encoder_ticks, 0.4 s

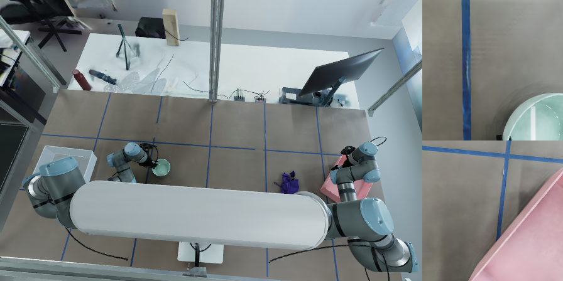R joints 88 -103 105 -92 134 -4, 354 -811 188, -12 4 -99, 7 -100 -5, 88. L joints -40 -96 -99 -127 -122 -66, 404 351 37, -1 -21 -98, -3 -98 21, 6. Camera -146 -22 1637, 43 0 -90, 4 -100 2
3050,871,3239,1001,3573,2000,88,1595,953,921,607,662,1303,6

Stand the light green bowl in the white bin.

3050,871,3239,1001,3573,2000,88,1588,958,899,627,657,1307,0
